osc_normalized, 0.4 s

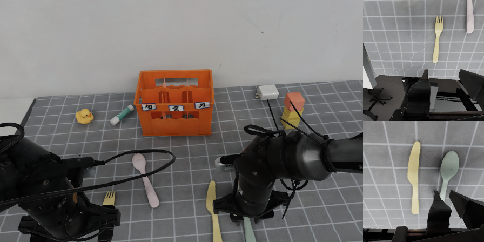R 226 -84 17, -2 -2 -100, 5 -100 2, 31. L 163 213 112, 0 1 -100, 5 -100 -1, 69. Camera 11 31 568, 67 3 -74, -1 -100 -4

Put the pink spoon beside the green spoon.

[0.191, 0.285, 0.283, 0.025, -0.094, 0.121, 0.37, 0.203, 0.332, 0.066, -0.005, -0.248, -0.094, -0.41]
